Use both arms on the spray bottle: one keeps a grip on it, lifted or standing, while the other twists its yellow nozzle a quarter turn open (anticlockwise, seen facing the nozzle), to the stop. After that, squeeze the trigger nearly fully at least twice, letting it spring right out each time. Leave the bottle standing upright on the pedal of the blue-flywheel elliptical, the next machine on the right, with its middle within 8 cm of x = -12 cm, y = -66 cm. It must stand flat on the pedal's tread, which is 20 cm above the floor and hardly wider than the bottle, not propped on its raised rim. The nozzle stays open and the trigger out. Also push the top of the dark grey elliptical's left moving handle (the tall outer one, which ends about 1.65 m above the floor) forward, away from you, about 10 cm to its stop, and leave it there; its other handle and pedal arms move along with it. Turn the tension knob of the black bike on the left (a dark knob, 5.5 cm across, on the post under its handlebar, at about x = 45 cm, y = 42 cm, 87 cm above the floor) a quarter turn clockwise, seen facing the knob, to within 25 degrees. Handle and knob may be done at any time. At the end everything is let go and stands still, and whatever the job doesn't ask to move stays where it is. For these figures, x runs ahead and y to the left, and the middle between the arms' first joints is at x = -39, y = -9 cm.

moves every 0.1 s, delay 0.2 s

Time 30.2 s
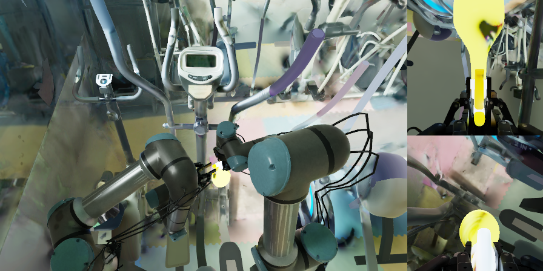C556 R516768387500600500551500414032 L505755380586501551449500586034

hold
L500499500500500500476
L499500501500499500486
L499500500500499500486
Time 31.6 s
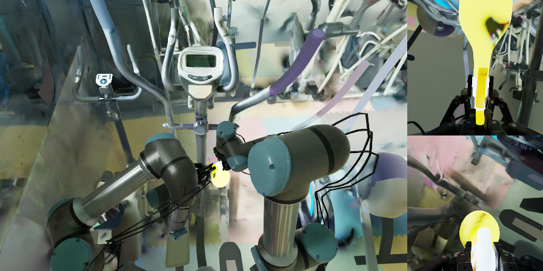C556 R516768387500600500550500414032 L506754381587500550450511586014

L499501500443500469490
L499501500442500469490
L499501501441500468490
L499501500441500468490
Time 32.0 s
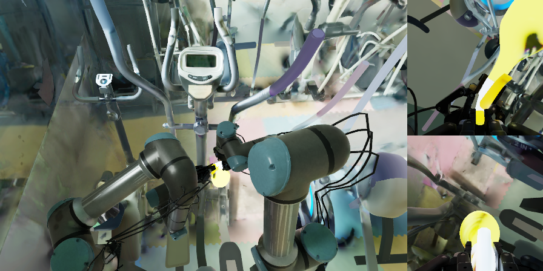C556 R516768387500600500550500414032 L506754381587500550461563567014

L499501501441500468490
L499501500441500468490
L499502500441500468490
L499502500455500476490
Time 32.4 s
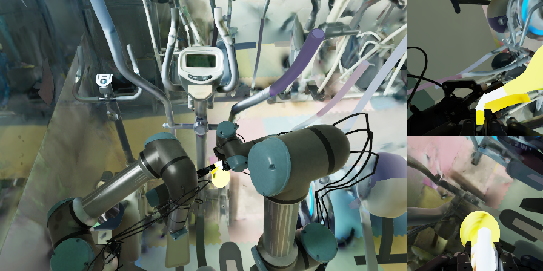C556 R516768387500600500550500414032 L506754381587499550481592533014

L499502500469499484490
L499502500482499491490
L499502500491499496490
L499502500496500498490
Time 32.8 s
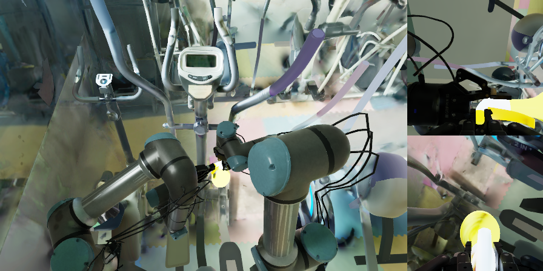C556 R516768387500600500550500414032 L506753381587499550504600495014

L499502500
L499502500
L499502500
L499502500
